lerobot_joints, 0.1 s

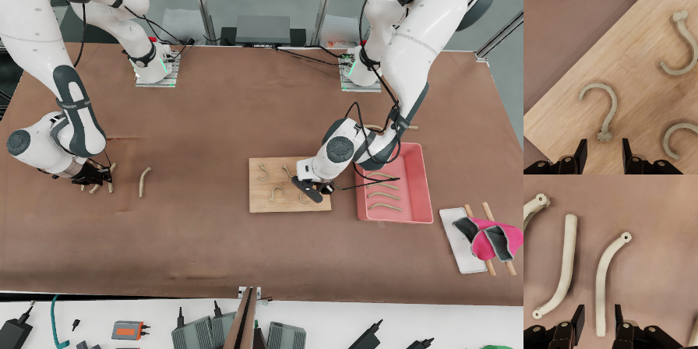R joints 16 30 -25 -119 22 146 137, 580 -616 41, 0 0 -100, -32 95 -1, 35. L joints -10 37 -18 -101 15 135 4, 590 231 57, 0 -1 -100, -67 -74 1, 41. Camera 839 27 932, -32 0 -95, -1 100 0
{"right_j1.pos": 16.3, "right_j2.pos": 29.9, "right_j3.pos": -25.2, "right_j4.pos": -118.7, "right_j5.pos": 22.2, "right_j6.pos": 145.5, "right_j7.pos": 137.2, "right_grip.pos": 40, "left_j1.pos": -10.2, "left_j2.pos": 37.2, "left_j3.pos": -18.2, "left_j4.pos": -101.3, "left_j5.pos": 15.3, "left_j6.pos": 134.7, "left_j7.pos": 4.4, "left_grip.pos": 47}

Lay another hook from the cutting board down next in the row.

{"right_j1.pos": 16.3, "right_j2.pos": 29.9, "right_j3.pos": -25.2, "right_j4.pos": -118.7, "right_j5.pos": 22.2, "right_j6.pos": 145.5, "right_j7.pos": 137.2, "right_grip.pos": 40, "left_j1.pos": -10.6, "left_j2.pos": 37.5, "left_j3.pos": -17.8, "left_j4.pos": -100.9, "left_j5.pos": 15.8, "left_j6.pos": 134.4, "left_j7.pos": 3.1, "left_grip.pos": 47}
